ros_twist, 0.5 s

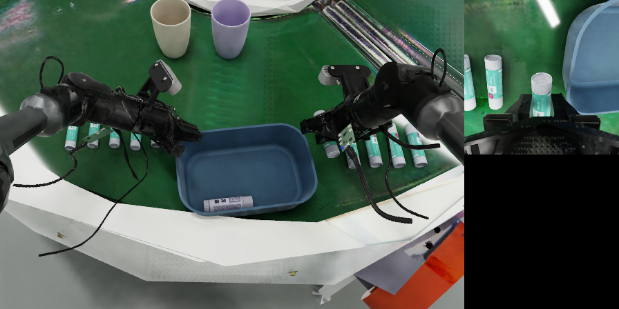R 383 -225 84, 20 19 -96, -14 98 16, 22. L 402 24 67, 10 -79 -61, 87 37 -33, 3. Camera 3 2 730, 47 -7 -88, -3 -100 6

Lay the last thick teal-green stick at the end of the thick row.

right_twist: {linear: {x: -0.004, y: -0.012, z: -0.102}, angular: {x: -0.02, y: 0.01, z: -0.10}}
right_gripper: {position: 0.017}
left_twist: {linear: {x: 0.000, y: 0.000, z: 0.000}, angular: {x: 0.00, y: 0.00, z: 0.00}}
left_gripper: {position: 0.000}
